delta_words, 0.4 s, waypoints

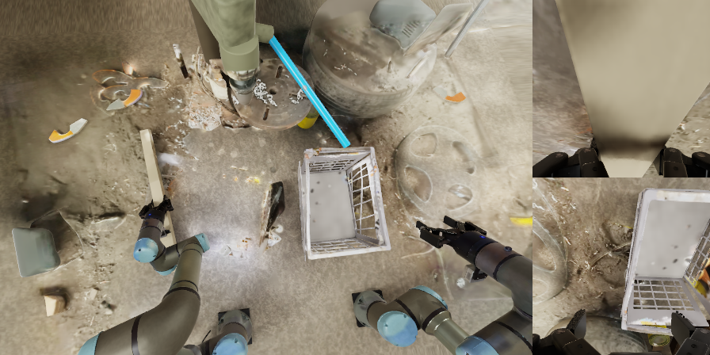R 542 677 13, -7 87 49, -99 0 -14, 87. L -430 1059 116, -20 71 67, -96 0 -28, 50. Camera 1113, 5 98 21, 100 -6 0

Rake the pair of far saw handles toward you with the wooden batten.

L up 3 away 1 tipaway 0 close 41
